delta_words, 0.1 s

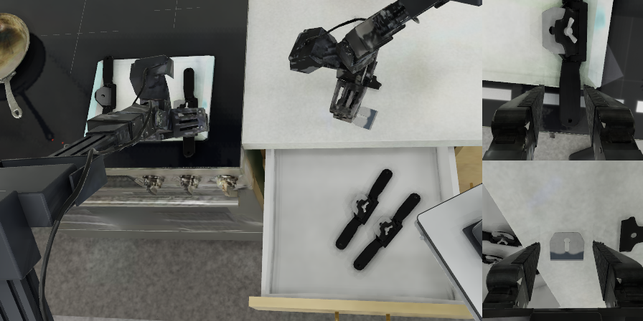R 94 809 417, -1 100 3, 42 -2 91, 56. L -248 810 382, 1 94 34, 100 -3 6, 40. Camera 850, -15 92 36, 99 16 0

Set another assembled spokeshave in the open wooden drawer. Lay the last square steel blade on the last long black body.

R right 15 down 16 near 7 tipnear 1 cw 1 tipright 1 open 2 L right 6 away 2 tipnear 2 cw 1 tipleft 1 open 1
